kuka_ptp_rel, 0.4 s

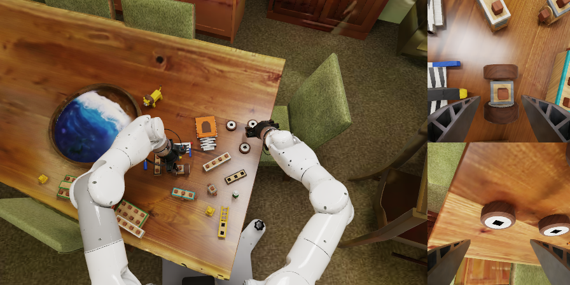R joints -3 -50 -35 -63 -73 -12 2, 685 -244 58, 68 20 -71, -29 96 0, 70. L joints -15 -75 59 -59 -73 10 -57, 499 108 69, -10 -26 -96, -99 -1 10, 49. Camera 55 -39 1285, 41 -1 -91, -4 -100 -1

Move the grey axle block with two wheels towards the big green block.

R: GRIP(69.4)
L: PTP_REL {A1 4.24, A2 -1.01, A3 -0.08, A4 1.92, A5 0.05, A6 -0.87, A7 2.56}
L: GRIP(46.3)
